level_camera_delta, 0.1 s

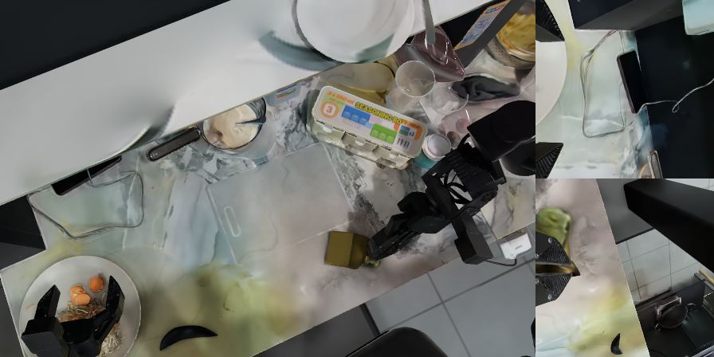R 215 907 67, -51 73 -46, -83 -56 5, 9. L -359 912 16, -15 58 80, 99 2 16, 103. Camera 1021, 0 97 23, 100 0 0

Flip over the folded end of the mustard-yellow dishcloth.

R520523500499501509491
